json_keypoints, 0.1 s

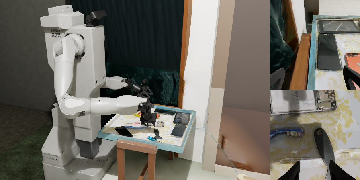R 580 -152 62, 10 47 -88, 99 3 13, 45. L 447 248 110, 93 2 -38, 3 -100 1, 89. Camera 1020 -1649 877, -33 88 -34, 94 35 0
{"right": {"points": [567.7, -208.2, 167.5, 547.8, -153.4, 57.7, 612.3, -151.5, 66.3]}, "left": {"points": [336.2, 246.0, 155.7, 448.5, 193.7, 110.9, 445.8, 302.6, 109.4]}}

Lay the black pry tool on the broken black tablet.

{"right": {"points": [597.8, -193.1, 169.7, 566.8, -148.2, 57.8, 631.9, -136.8, 64.0]}, "left": {"points": [335.9, 244.5, 153.5, 448.2, 192.2, 108.7, 445.5, 301.1, 107.2]}}
